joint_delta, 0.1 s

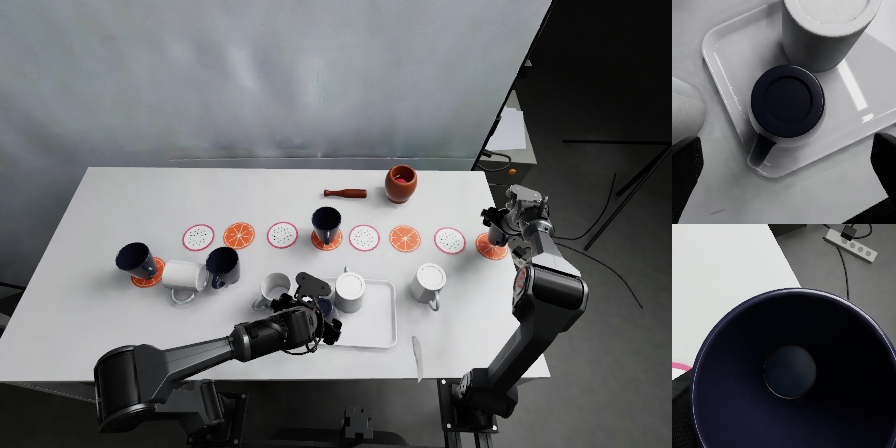R joints -15 111 -80 -6 36 11, 435 -483 106, 41 -23 -88, -49 -87 0, 83. L joints -62 78 -52 24 55 -51, 182 63 146, 41 -22 -89, -49 -87 -1, 99. Camera -94 26 952, 55 -2 -84, -4 -100 0

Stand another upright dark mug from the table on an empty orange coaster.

R500514517496471504459 L527550525511420488501
